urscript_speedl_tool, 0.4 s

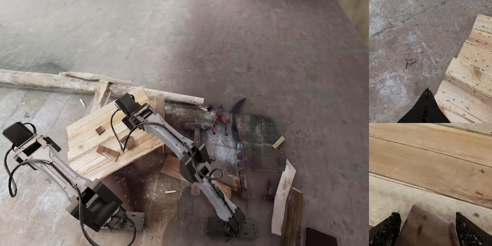R -209 806 560, -26 79 55, 71 -22 67, 56. L -508 746 349, -42 84 33, 62 0 78, 0. Camera 977, 2 83 55, 100 -2 0

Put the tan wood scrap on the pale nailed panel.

speedl(in_tool([0.000, -0.001, 0.000, -0.02, 0.00, 0.00]), a=5) # right
rq_move(213) # right
speedl(in_tool([0.000, 0.000, 0.000, 0.00, 0.00, 0.00]), a=5) # left
rq_move(255) # left
